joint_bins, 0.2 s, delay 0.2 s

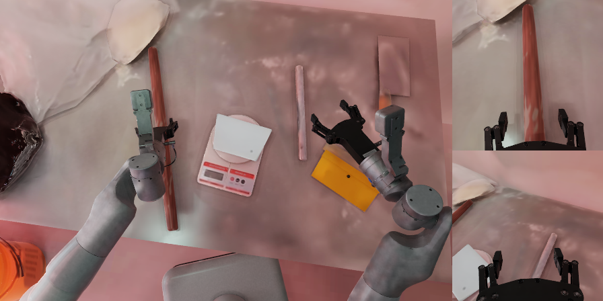R joints -4 9 34 -125 -3 49 51, 465 -326 210, 92 25 -29, 26 -97 -1, 70. L joints -44 21 55 -92 -86 36 65, 576 79 68, 73 -3 -68, -3 -100 1, 70. Camera 230 -39 877, 28 -6 -96, -20 -98 0

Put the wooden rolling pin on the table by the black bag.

128 128 128 128 128 128 128 255 130 128 132 133 134 122 120 255
